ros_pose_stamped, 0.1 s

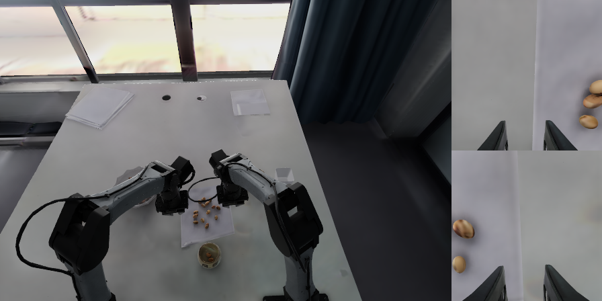R 321 -101 59, 1 -2 -100, 9 -100 2, 28. L 300 100 56, 0 1 -100, 10 -99 -1, 27. Camera -71 -62 857, 63 -2 -78, -4 -100 0
right_pose: {position: {x: 0.3210, y: -0.1012, z: 0.0587}, orientation: {x: 0.999, y: 0.047, z: 0.002, w: 0.008}}
right_gripper: {position: 0.0278}
left_pose: {position: {x: 0.2996, y: 0.1004, z: 0.0560}, orientation: {x: -0.999, y: -0.053, z: 0.001, w: 0.005}}
left_gripper: {position: 0.0272}

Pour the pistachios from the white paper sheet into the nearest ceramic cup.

right_pose: {position: {x: 0.3165, y: -0.0974, z: 0.0506}, orientation: {x: 0.999, y: 0.047, z: -0.006, w: 0.007}}
right_gripper: {position: 0.0273}
left_pose: {position: {x: 0.2986, y: 0.0965, z: 0.0521}, orientation: {x: -0.999, y: -0.048, z: 0.005, w: 0.003}}
left_gripper: {position: 0.0271}
